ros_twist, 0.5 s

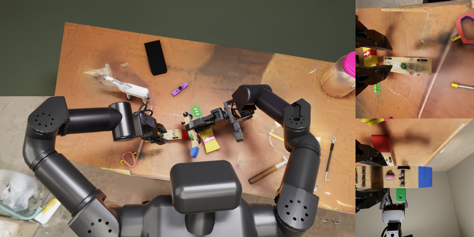R 370 -7 125, -28 91 -31, 1 32 95, 46. L 350 103 93, 2 -42 -91, 99 11 -3, 34. Camera 13 58 1315, 32 -1 -95, -1 -100 1

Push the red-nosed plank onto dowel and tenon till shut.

right_twist: {linear: {x: 0.000, y: 0.000, z: 0.000}, angular: {x: 0.00, y: 0.00, z: 0.00}}
right_gripper: {position: 0.000}
left_twist: {linear: {x: 0.024, y: 0.039, z: 0.008}, angular: {x: 0.30, y: -0.02, z: -0.04}}
left_gripper: {position: 0.036}
